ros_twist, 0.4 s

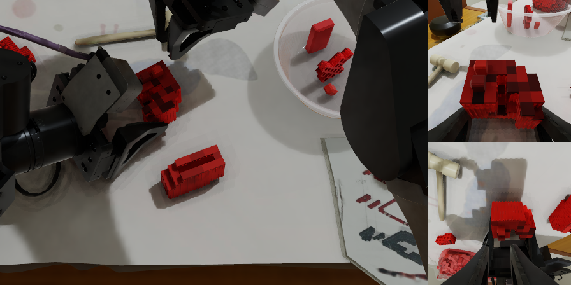R 386 4 102, -20 33 -92, -86 -52 0, 19. L 345 38 28, 47 -80 -38, -86 -51 -1, 55. Camera -13 -7 699, 43 -5 -90, -2 -100 4

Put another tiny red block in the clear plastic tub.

right_twist: {linear: {x: -0.009, y: 0.009, z: -0.025}, angular: {x: 0.00, y: 0.01, z: 0.00}}
right_gripper: {position: 0.019}
left_twist: {linear: {x: 0.000, y: 0.000, z: 0.000}, angular: {x: 0.00, y: 0.00, z: 0.00}}
left_gripper: {position: 0.015}
